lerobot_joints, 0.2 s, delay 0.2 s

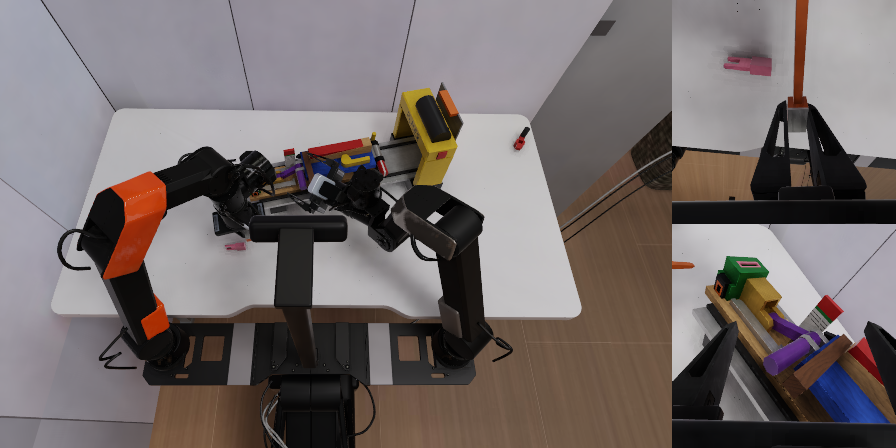R joints 42 116 -38 -73 13 -32, 342 22 127, 57 81 -11, 75 -46 47, 97. L joints -43 103 -82 62 2 -56, 215 139 86, 3 -5 -100, 24 -97 6, 14. Camera -178 -37 896, 46 -2 -89, -1 -100 2
{"right_j1.pos": 41.6, "right_j2.pos": 116.0, "right_j3.pos": -38.0, "right_j4.pos": -72.9, "right_j5.pos": 12.5, "right_j6.pos": -32.0, "right_grip.pos": 100, "left_j1.pos": -43.3, "left_j2.pos": 103.1, "left_j3.pos": -81.7, "left_j4.pos": 61.9, "left_j5.pos": 2.0, "left_j6.pos": -56.0, "left_grip.pos": 14}

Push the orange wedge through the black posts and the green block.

{"right_j1.pos": 41.6, "right_j2.pos": 116.0, "right_j3.pos": -38.0, "right_j4.pos": -72.9, "right_j5.pos": 12.6, "right_j6.pos": -32.0, "right_grip.pos": 100, "left_j1.pos": -47.2, "left_j2.pos": 108.4, "left_j3.pos": -88.6, "left_j4.pos": 65.3, "left_j5.pos": 2.5, "left_j6.pos": -60.8, "left_grip.pos": 0}
